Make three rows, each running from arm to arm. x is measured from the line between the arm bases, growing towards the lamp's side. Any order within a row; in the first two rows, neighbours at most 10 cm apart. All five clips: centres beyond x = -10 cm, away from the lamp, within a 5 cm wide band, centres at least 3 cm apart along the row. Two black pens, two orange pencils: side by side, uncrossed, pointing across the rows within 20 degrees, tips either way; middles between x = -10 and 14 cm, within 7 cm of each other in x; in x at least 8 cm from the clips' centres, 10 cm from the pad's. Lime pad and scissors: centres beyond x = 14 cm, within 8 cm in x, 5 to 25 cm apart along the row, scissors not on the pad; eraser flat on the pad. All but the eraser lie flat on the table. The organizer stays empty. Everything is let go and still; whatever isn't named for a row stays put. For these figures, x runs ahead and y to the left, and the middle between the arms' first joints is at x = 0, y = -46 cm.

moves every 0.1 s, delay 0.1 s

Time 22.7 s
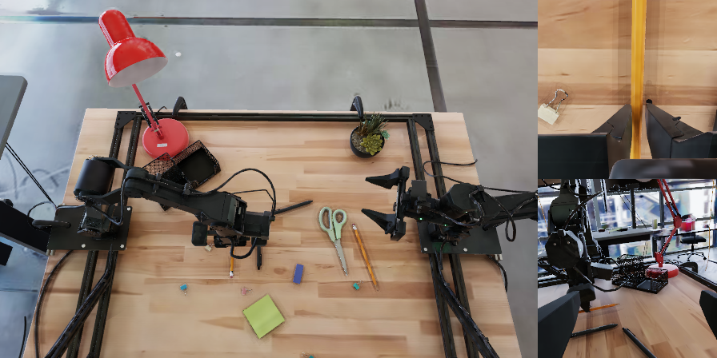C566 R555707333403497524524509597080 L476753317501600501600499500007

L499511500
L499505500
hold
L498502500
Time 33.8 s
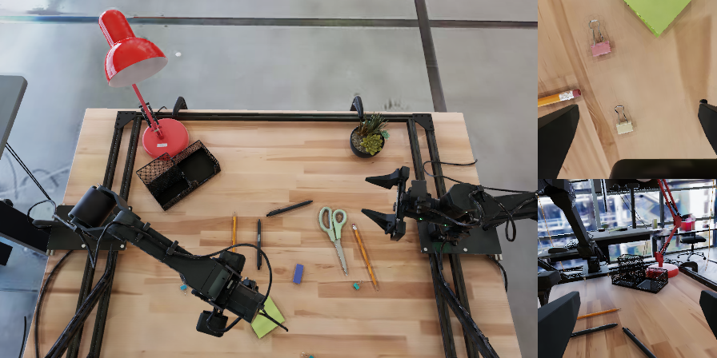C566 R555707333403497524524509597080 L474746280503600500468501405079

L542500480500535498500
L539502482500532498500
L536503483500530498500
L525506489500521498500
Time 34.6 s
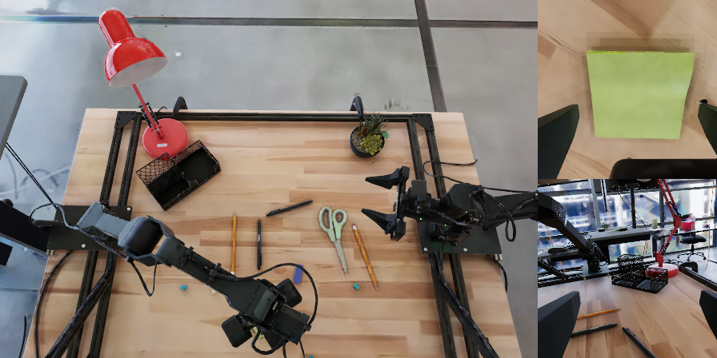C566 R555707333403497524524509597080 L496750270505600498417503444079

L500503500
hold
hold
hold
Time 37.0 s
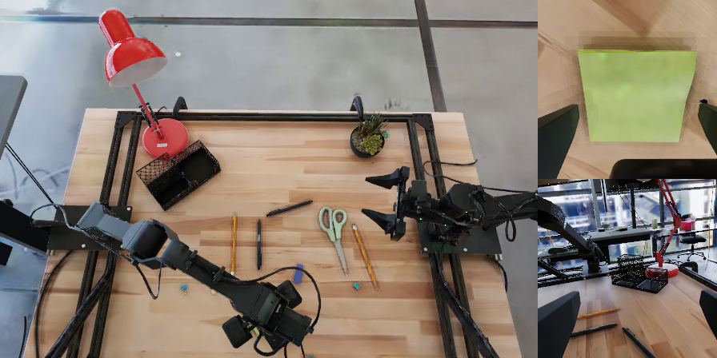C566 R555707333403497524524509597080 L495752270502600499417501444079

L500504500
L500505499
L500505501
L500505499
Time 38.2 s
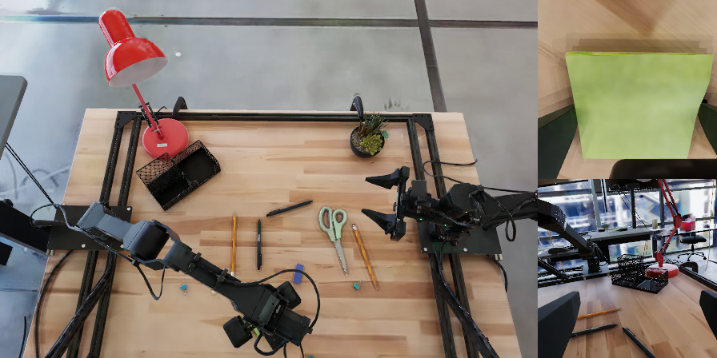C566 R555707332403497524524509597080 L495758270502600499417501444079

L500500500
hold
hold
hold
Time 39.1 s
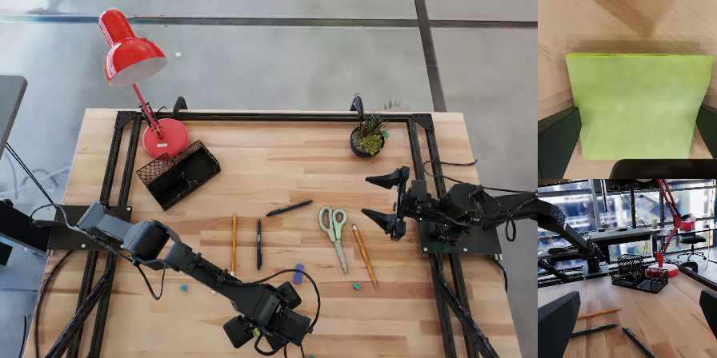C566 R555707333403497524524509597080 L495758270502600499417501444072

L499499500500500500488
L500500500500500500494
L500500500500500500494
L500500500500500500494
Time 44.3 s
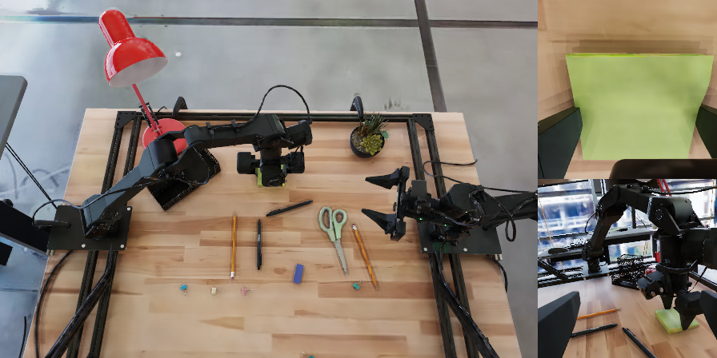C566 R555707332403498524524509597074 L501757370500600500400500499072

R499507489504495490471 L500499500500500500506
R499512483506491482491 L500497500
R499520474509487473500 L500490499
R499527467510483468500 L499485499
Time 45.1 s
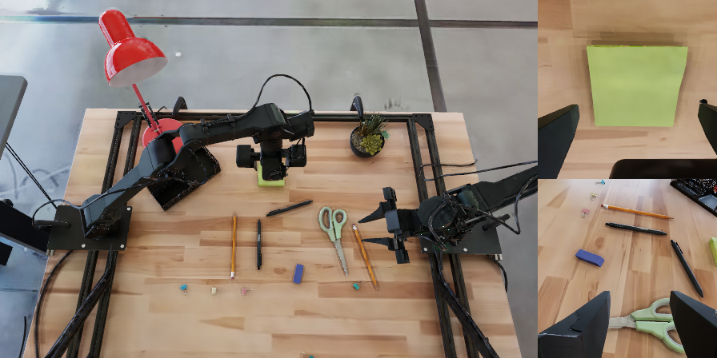C566 R555725313419559497486485598039 L501745370500600500400500499078

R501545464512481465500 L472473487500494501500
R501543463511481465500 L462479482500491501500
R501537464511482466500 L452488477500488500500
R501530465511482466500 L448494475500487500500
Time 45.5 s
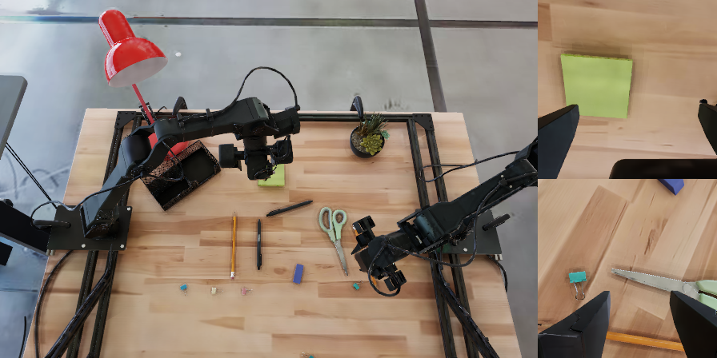C566 R555744299461592493452486587039 L489734364500600500401500490078

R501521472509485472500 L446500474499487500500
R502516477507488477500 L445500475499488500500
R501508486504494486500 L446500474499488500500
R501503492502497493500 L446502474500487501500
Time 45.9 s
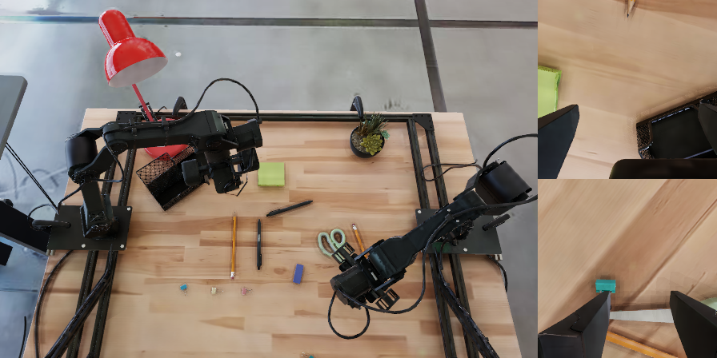C566 R555752289498600500434499575039 L467732354500600501404500472078

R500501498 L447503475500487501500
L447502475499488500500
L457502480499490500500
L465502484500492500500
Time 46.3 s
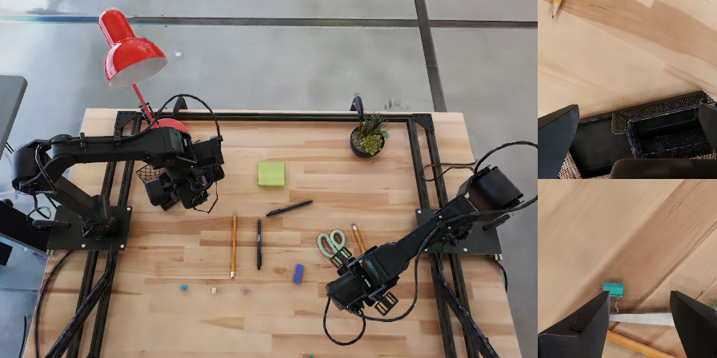C566 R555752288502600501433501575039 L446732344500600501410500456078

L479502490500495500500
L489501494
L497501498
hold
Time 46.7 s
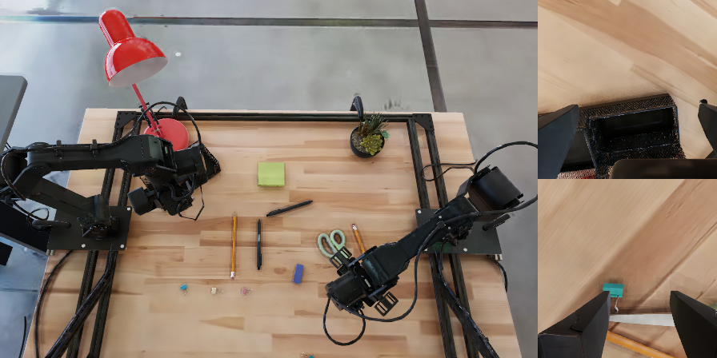C566 R555752287502600501433501574039 L439732341501600501413501451078

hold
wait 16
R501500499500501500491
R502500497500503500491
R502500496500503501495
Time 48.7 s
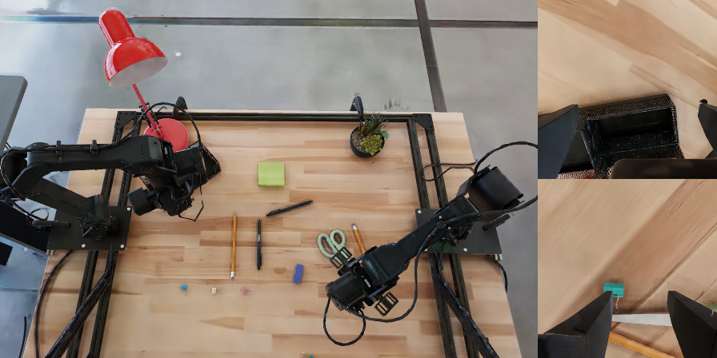C566 R556752287502600501434501575033 L438733341500600501413501451078

R503501496500503500500
R502501496500503500500
R502500497
R502501498500502500500
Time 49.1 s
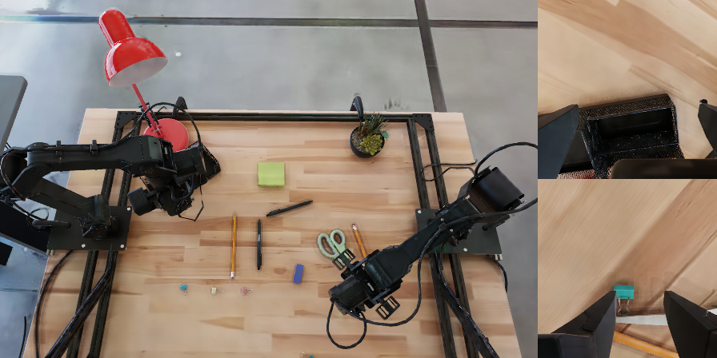C566 R557753286502600501437501578031 L438733341500600501413501451078

R501502496
R502502496499502500500
R502502496499503501500
R503502496500503500500
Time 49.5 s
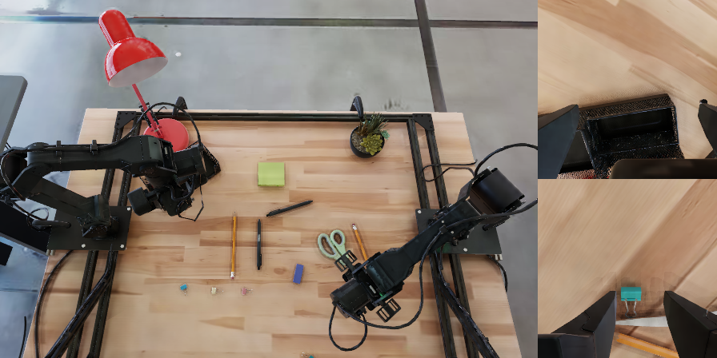C566 R558753285502600501439500579031 L438733341500600501413501451078

R502501497
R501503498
R500504499
R500504499500501501500
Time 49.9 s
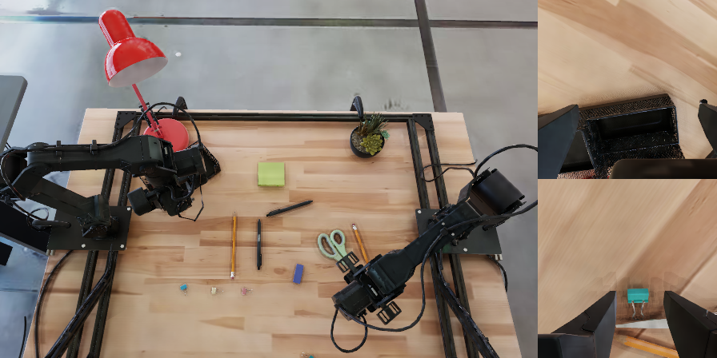C566 R558754284502600501441500581031 L438733341501600501413501451078

R500503499
R500503500
R500503500
R500504500
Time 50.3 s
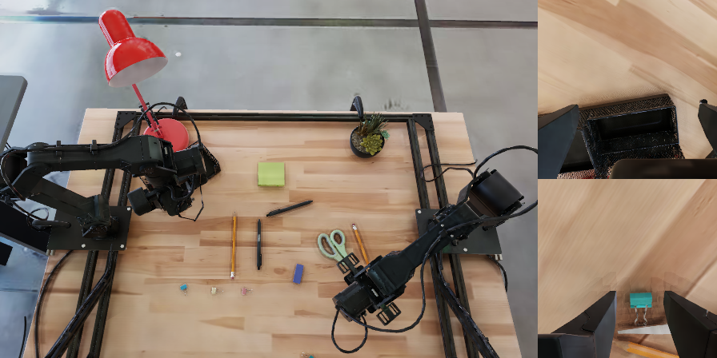C566 R559756283501600501442500581031 L438733341501600501413501451078

R499502500
R500503500
R501504500
R500504499
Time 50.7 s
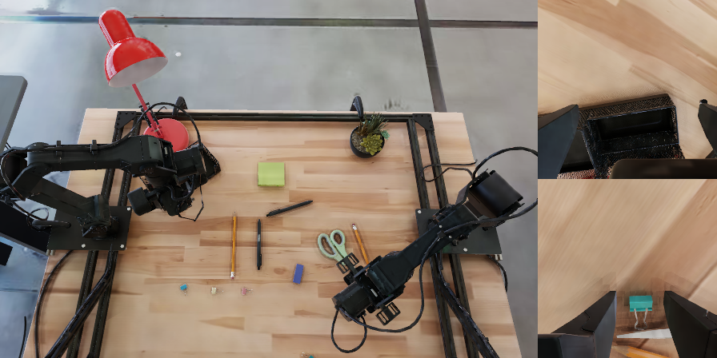C566 R559757284501600501442500581031 L438733341501600501413501451078

R499503499
R500504500
R500500500
R500500500
R500500500
R500499500
R501499500
R501498499
hold
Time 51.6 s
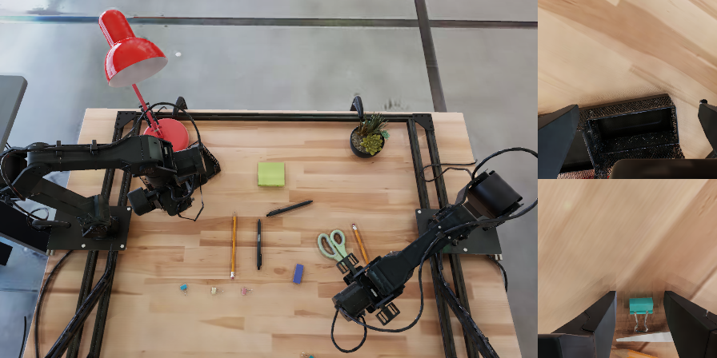C566 R559758284501600501442500581031 L438733341501600501413501451078

hold
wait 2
R499498500500500500495
R500499499500500500495
R499499499500500500490
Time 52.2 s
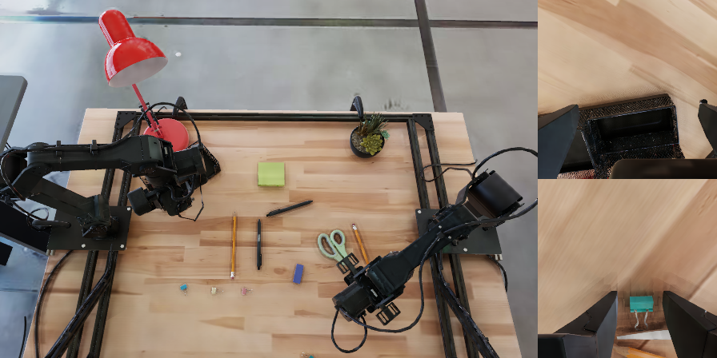C566 R559757284502600501442500581028 L438733341501600501413501451078

R499499500500500500490
R500500500500500500490
R500499500500500501491
R501498501500500500492
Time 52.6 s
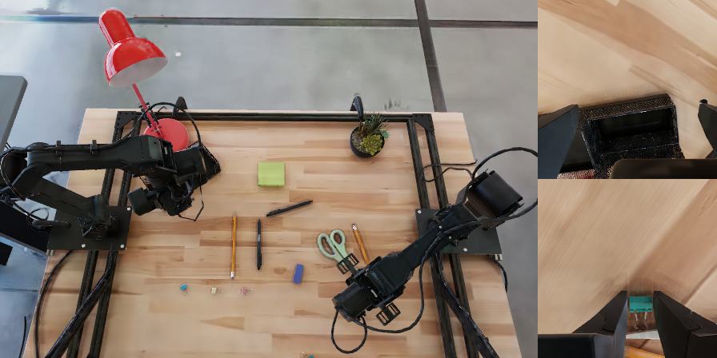C566 R559757283502600501442500581015 L438733341501600501413501451078

R500495500500500500493
R496486500500497500495
R492478499500495500495
R481478499500486500505
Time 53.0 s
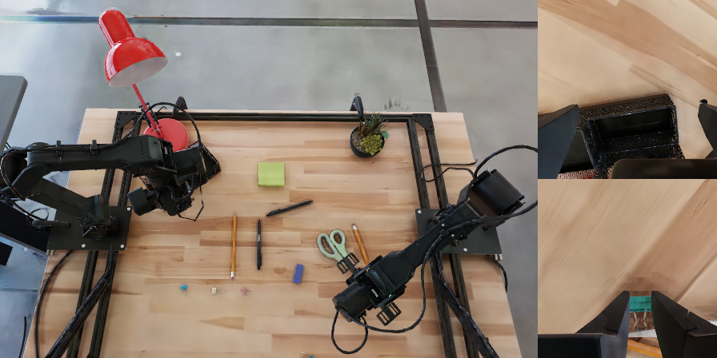C566 R557753283501600501440500580014 L438733341500600501413501451078

R471481498500479500500
R462490498501471500500
R456496497500467501500
R454500496500465501500
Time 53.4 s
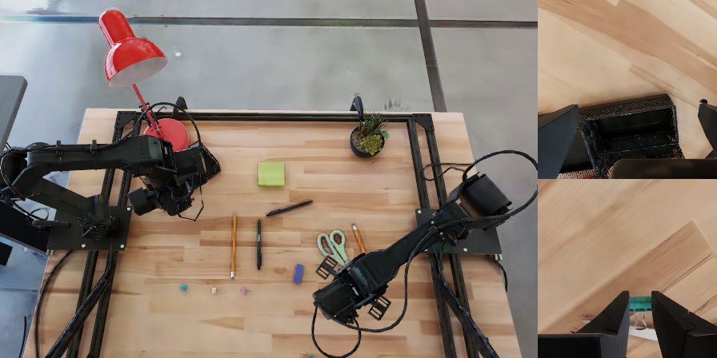C566 R545747283501600501418500557014 L438733341500600501413501451078

R454501498501464501500
R460504497501469500500
R464507499500473500500
R476513499500483500500
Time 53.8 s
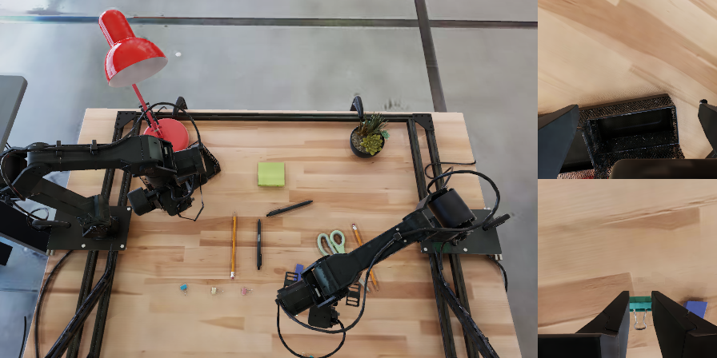C566 R528749282501600501401501514014 L438733341501600501413501451078

R487516499500490500500
R495516499500496500500
R499516500
R499510501
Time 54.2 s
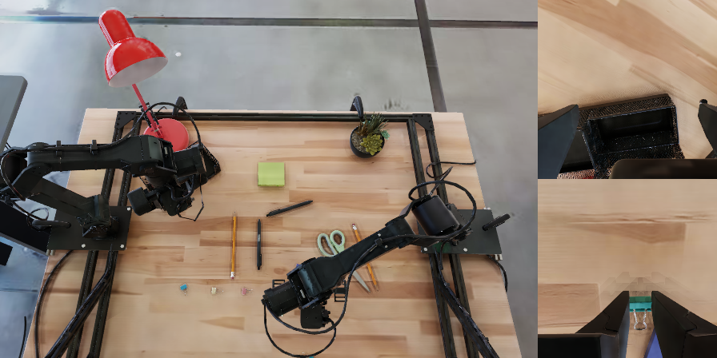C566 R523754282501600501400501501014 L438733341501600501413501451078

R500506500
hold
hold
hold
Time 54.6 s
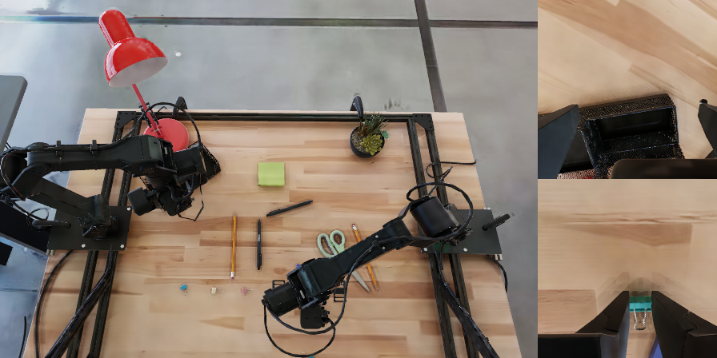C566 R523756282501600501400501501014 L438733341500600501413501451078

hold
hold
R500500500500500500525
R500500501500500500525
R500500500500500500517
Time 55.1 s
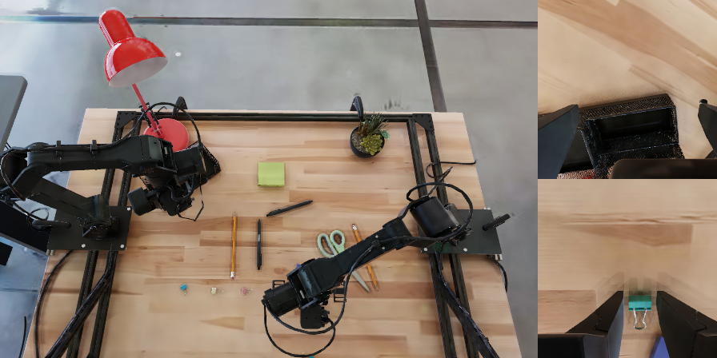C566 R523757282501600501400501501028 L438733341500600501413501451078

hold
hold
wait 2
R500496501
R499492500
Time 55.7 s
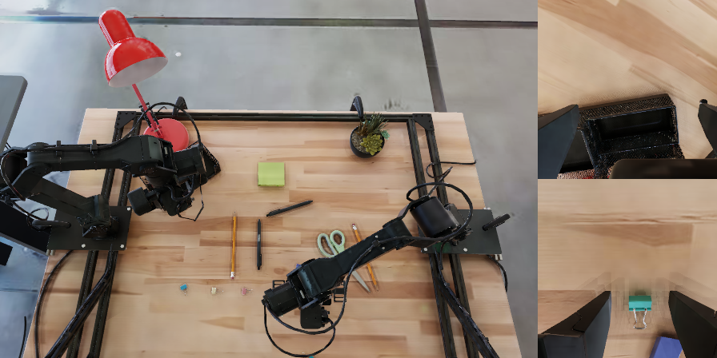C566 R523757282501600501400501501038 L438733341500600501413501451078

R499484497499501500500
R500478493499502500500
R501480483497505501500
R501486474495508501500
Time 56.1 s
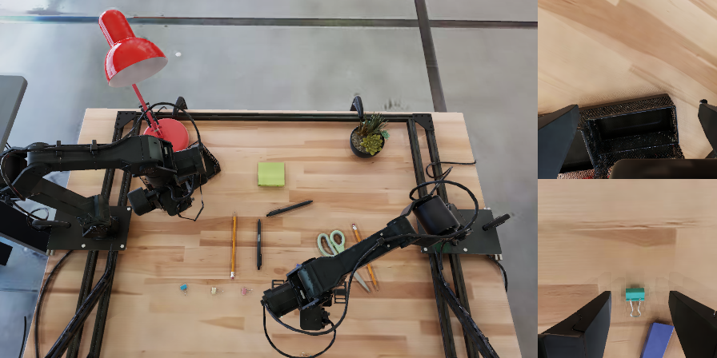C566 R523750280501600500400501503038 L438733341500600501413501451078

R501493463492510501500
R502497457491511501500
R503502456491512501500
R501502455492512502500
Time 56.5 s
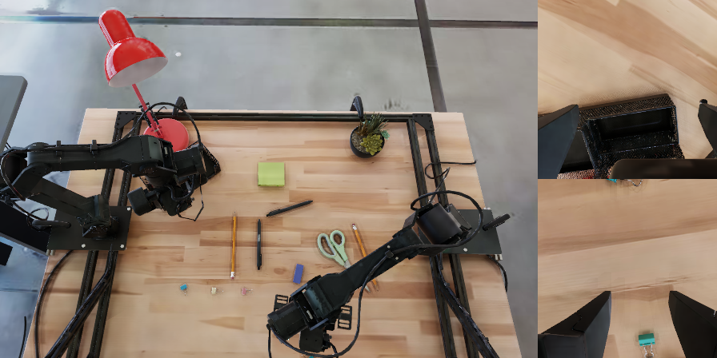C566 R524748265499600490402500517038 L438733341500600501413501451078

R501505457492512503500
R502507459492511502500
R501507469494509502500
R500507478496507502500
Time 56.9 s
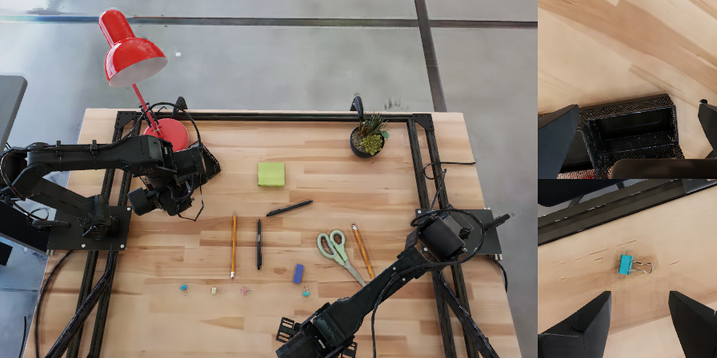C566 R524751249493598481406499533038 L438733341500600501413501451078

R500505489498503501500
R500502495
hold
hold
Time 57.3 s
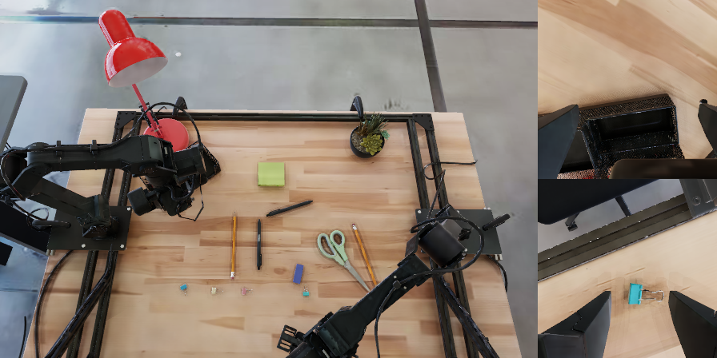C566 R524752244490597479407499537038 L438733341500600501413501451078

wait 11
R500502499497503501492
R501504498494506502493
R499505499492507502495
R500505498492507502500
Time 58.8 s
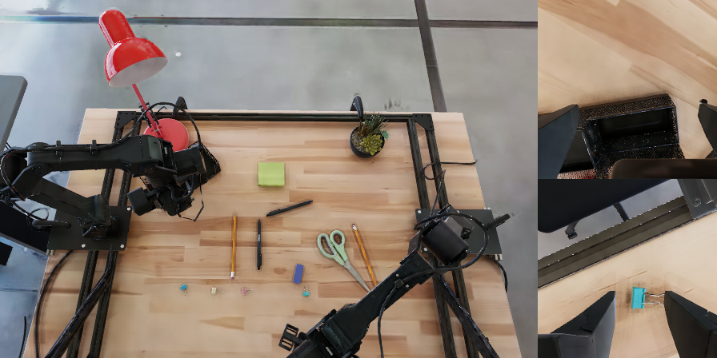C566 R524753244487596475409499542031 L438733341501600501413501451078

R500504499493506502500
R501504499495504502500
R500504500497503501500
R500504501
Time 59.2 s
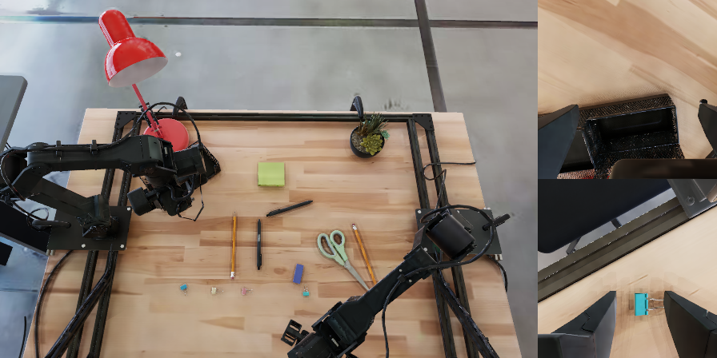C566 R524755243482593468412500548031 L438733341501600501413501451078

R500504501
R499503500
R499504501
R500505501
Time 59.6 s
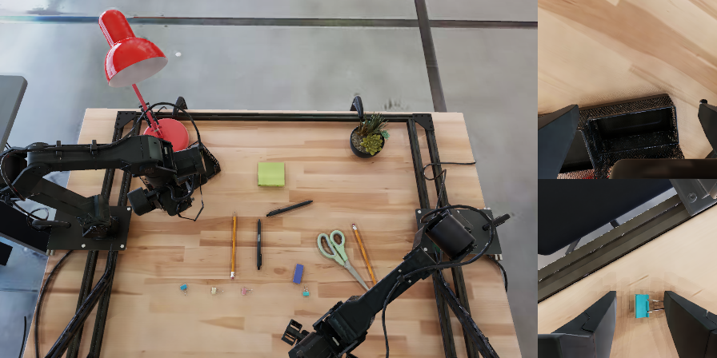C566 R524756243482593468413500549031 L438733341501600501413501451078

R500506501
R501506501
R500505501
R500500500
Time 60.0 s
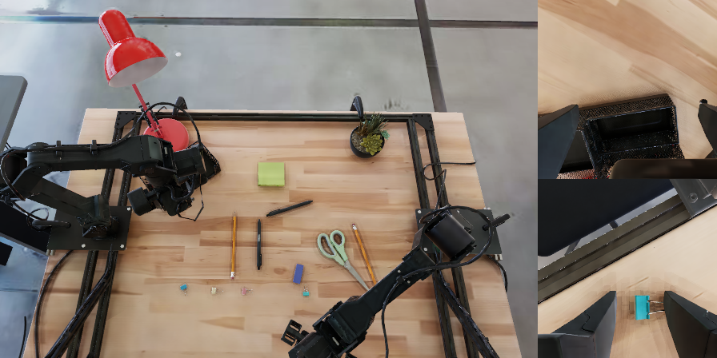C566 R524757243481592467413499549031 L438733341501600501413501451078

R500500500
hold
R500502501
R500502501
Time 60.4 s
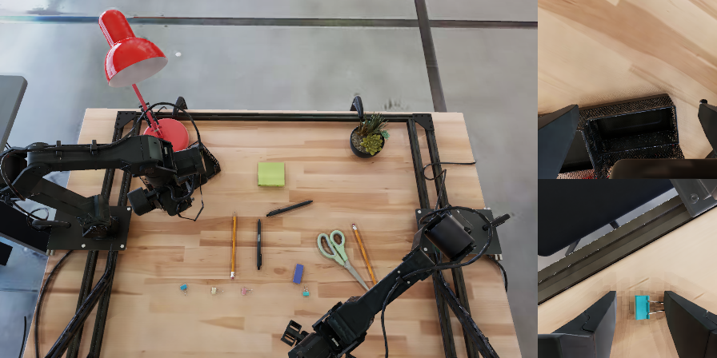C566 R524757243481593467413500549031 L438733341501600501413501451078

R500501501500500500495
R500500500500500501495
R501501500500500500490
R501501501500500500490
R500501501500500500490
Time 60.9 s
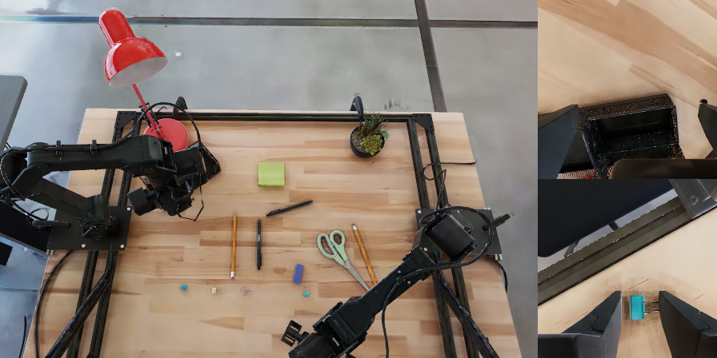C566 R524757243481592467413499549021 L438733341501600501413501451078

R500501501500500500491
R500501501500500500492
R500502501500500499493
R500498501500500499495
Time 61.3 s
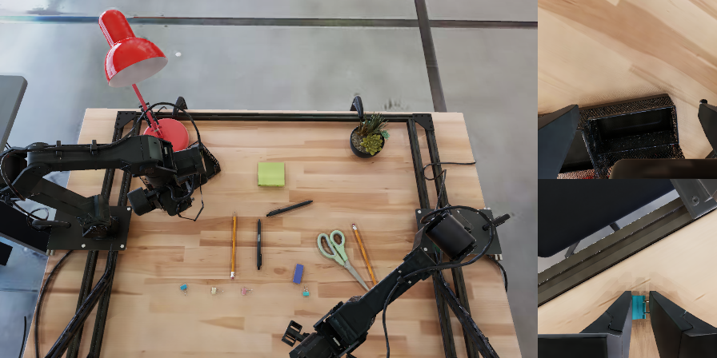C566 R524756242481592467413500549010 L438733341501600501413501451078

R500493501501500500495
R500490502501501500495
R499489501500501500495
R500494501500500500505
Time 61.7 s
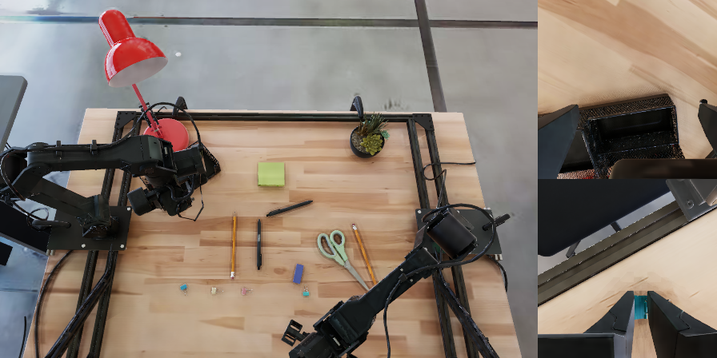C566 R524754243481593467413500549008 L438733341501600501413501451078

R499497501
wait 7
R500502502
hold
hold
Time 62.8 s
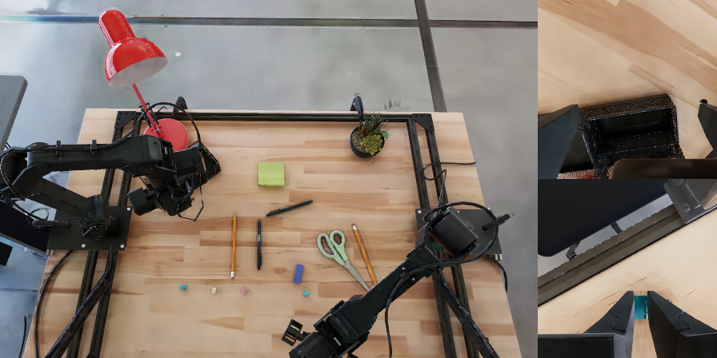C566 R524753243481593467413500549008 L438733341501600501413501451078

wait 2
R499497499
R500496499
R498493503
R498489506500498500500
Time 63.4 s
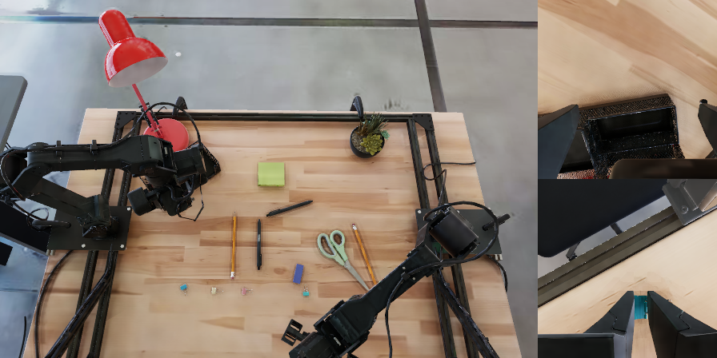C566 R524752243481593467413500549008 L438733341501600501413501451078

R493490519501494499500
R489490527501491499500
R486495536501488500500
R484499541501486500500
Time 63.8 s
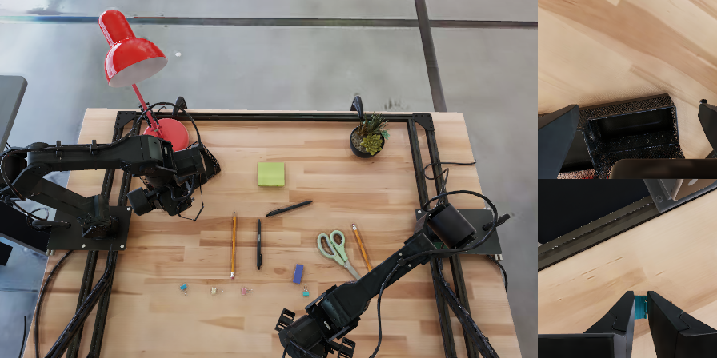C566 R521748251485593466409500541008 L438733341501600501413501451078

R483500542501485500500
R483500543501485500500
R484500542501485500500
R483501543501485501500
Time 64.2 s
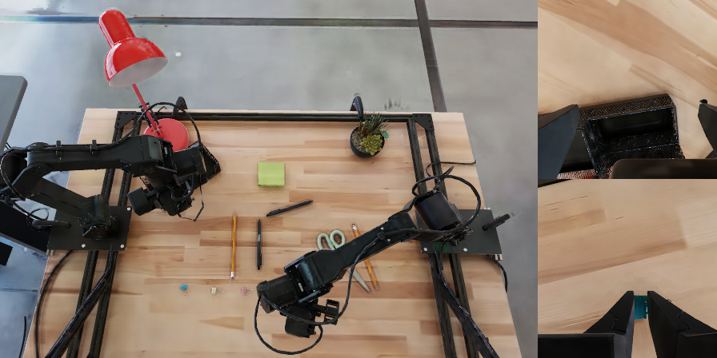C566 R514747268493593464402501521008 L438733341501600501413501451078

R485505538501486501500
R487508533501488500500
R492512521501492500500
R495518512500496500500
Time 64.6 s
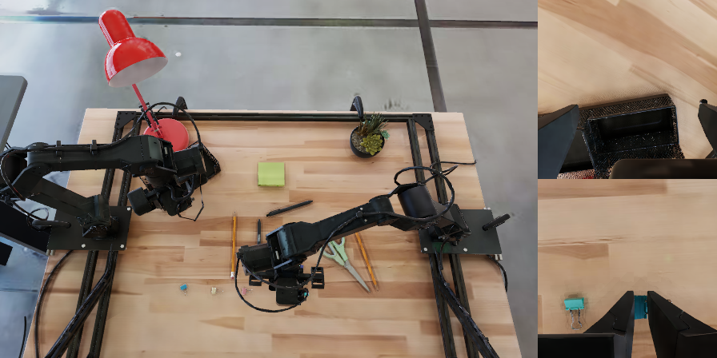C566 R509749283499593463400500503008 L438733341501600501413501451078

R499519504
R499516502
R501511501
R500506500
